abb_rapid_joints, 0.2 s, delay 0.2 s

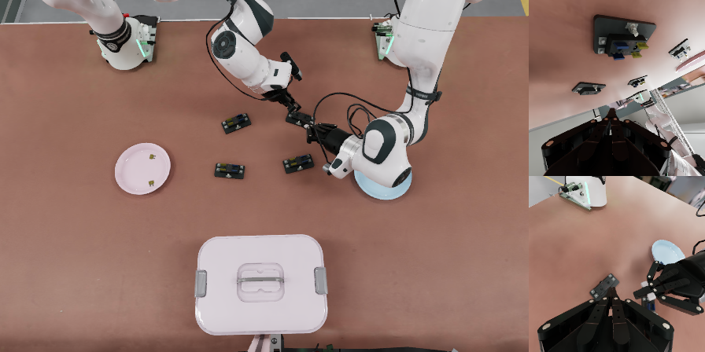R joints 35 29 30 -119 33 172 -91, 294 104 116, -5 55 -84, 89 40 21, 3. L joints -38 37 16 -112 -65 92 -3, 353 132 104, -66 -64 -40, 51 -77 38, 0. Camera 869 28 1034, -35 -3 -94, -1 100 -2
T_ROB_R: MoveAbsJ [35.4,29.3,30.0,-119.3,33.4,172.5,-90.6], vmax, fine, tool0;
T_ROB_R: g_MoveTo 3.3;
T_ROB_L: MoveAbsJ [-38.4,36.7,16.0,-111.6,-65.1,92.0,-3.1], vmax, fine, tool0;
T_ROB_L: g_MoveTo 0.3;

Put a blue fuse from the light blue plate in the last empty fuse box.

T_ROB_R: MoveAbsJ [57.5,31.5,11.2,-115.4,32.6,175.2,-62.8], vmax, fine, tool0;
T_ROB_R: g_MoveTo 0.1;
T_ROB_L: MoveAbsJ [-37.8,33.8,15.9,-114.1,-60.9,96.1,19.3], vmax, fine, tool0;
T_ROB_L: g_MoveTo 0.0;
